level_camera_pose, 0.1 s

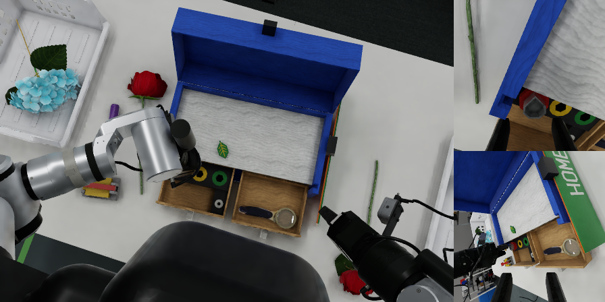R 201 856 34, -46 65 60, 51 75 -41, 37. L -119 977 154, 2 100 -2, 97 -2 23, 46. Camera 1071, 0 98 19, 100 0 0
R550714258454565560551575459037 L470744288502600498597498523046

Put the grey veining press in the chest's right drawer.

R550714258454565560551575459038 L466739288502600499595499532046
